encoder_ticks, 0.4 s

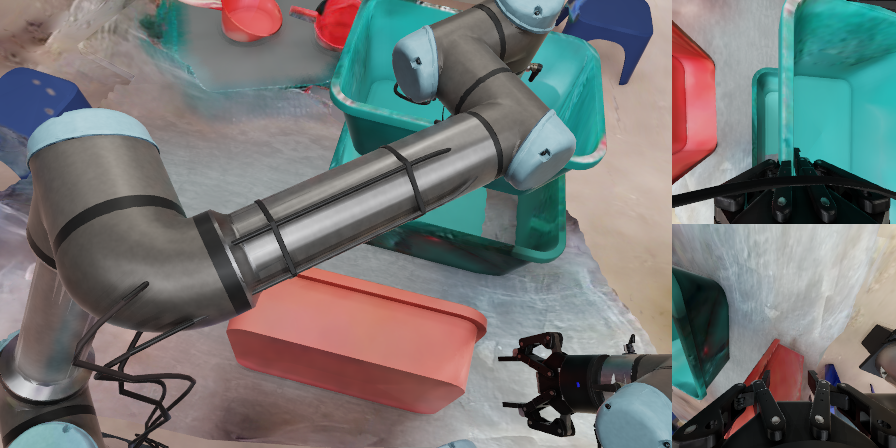R joints 39 -127 135 -80 -65 -165, 286 -276 196, 14 48 -87, -92 -26 -29, 63. L joints 42 -62 56 -93 -80 43, 619 -116 351, 23 -1 -97, 97 -1 23, 7. Camera -6 1 956, 55 6 -84, 24 -97 9
2494,605,3586,1135,1303,175,63,2523,1346,2681,990,1135,2539,7

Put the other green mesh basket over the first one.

2494,605,3586,1135,1303,175,62,2499,1357,2668,997,1140,2514,0
